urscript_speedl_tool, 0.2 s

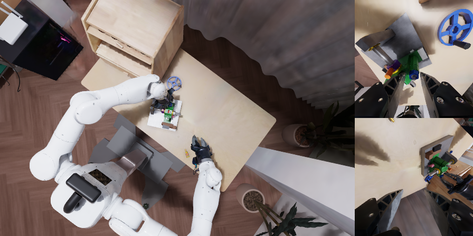R 120 1115 -59, -14 68 72, -79 -52 34, 52. L -48 1151 141, 26 94 -23, 68 0 74, 31. Camera 1280, 0 100 5, 100 0 0

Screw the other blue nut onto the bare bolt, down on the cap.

speedl(in_tool([0.000, 0.000, 0.000, 0.00, 0.00, 0.00]), a=5) # right
rq_move(105) # right
speedl(in_tool([0.000, -0.004, -0.044, 0.01, 0.00, 0.00]), a=5) # left
rq_move(138) # left
